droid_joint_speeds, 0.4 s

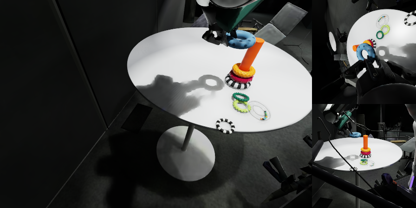R joints 60 31 -40 -99 -21 109 31, 597 129 221, 5 -65 -75, -2 75 -66, 28. Camera 265 536 423, 62 -29 -73, -42 -91 1

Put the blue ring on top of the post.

[-0.09, -0.01, -0.08, -0.10, -0.06, 0.06, 0.01, 0.88]
